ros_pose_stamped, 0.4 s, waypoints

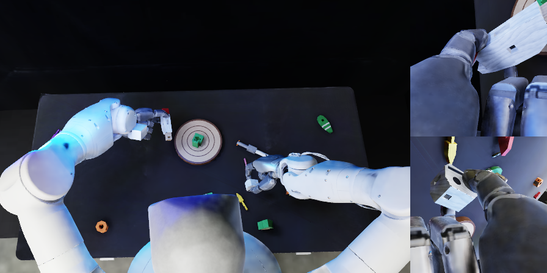R 342 -149 87, -36 34 -87, -93 -10 35, 22, tips -45 -79 200, -44 -110 200, -26 -75 100, -5 -78 94, 13 -85 83. L 549 128 148, 15 -90 -41, -3 41 -91, 35, tips -44 75 197, -45 119 198, -25 77 99, -4 79 94, 15 84 84. Camera 67 -8 1231, 36 0 -93, -1 -100 -1
right_pose: {position: {x: 0.3420, y: -0.1494, z: 0.0874}, orientation: {x: 0.697, y: -0.670, z: -0.257, w: 0.004}}
right_gripper: {position: 0.0225}
right_thumb: {thumb_x: -0.0451, thumb_y: -0.0787, thumb_z: 0.1997}
right_index: {index_x: -0.0441, index_y: -0.1104, index_z: 0.2000}
right_middle: {middle_x: -0.0257, middle_y: -0.0754, middle_z: 0.1001}
right_ring: {ring_x: -0.0047, ring_y: -0.0780, ring_z: 0.0938}
right_little: {little_x: 0.0134, little_y: -0.0848, little_z: 0.0834}
left_pose: {position: {x: 0.5494, y: 0.1281, z: 0.1478}, orientation: {x: -0.054, y: 0.839, z: -0.539, w: 0.056}}
left_gripper: {position: 0.0352}
left_thumb: {thumb_x: -0.0443, thumb_y: 0.0747, thumb_z: 0.1968}
left_index: {index_x: -0.0451, index_y: 0.1193, index_z: 0.1981}
left_middle: {middle_x: -0.0246, middle_y: 0.0765, middle_z: 0.0994}
left_ring: {ring_x: -0.0043, ring_y: 0.0786, ring_z: 0.0941}
left_little: {little_x: 0.0148, little_y: 0.0842, little_z: 0.0840}

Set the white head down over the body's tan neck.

right_pose: {position: {x: 0.3511, y: -0.1134, z: 0.1002}, orientation: {x: 0.558, y: -0.719, z: -0.414, w: 0.026}}
right_gripper: {position: 0.0000}
right_index: {index_x: -0.0440, index_y: -0.1104, index_z: 0.2000}
left_pose: {position: {x: 0.5495, y: 0.1281, z: 0.1480}, orientation: {x: -0.053, y: 0.838, z: -0.540, w: 0.057}}
left_gripper: {position: 0.0000}
left_thumb: {thumb_x: -0.0444, thumb_y: 0.0745, thumb_z: 0.1969}
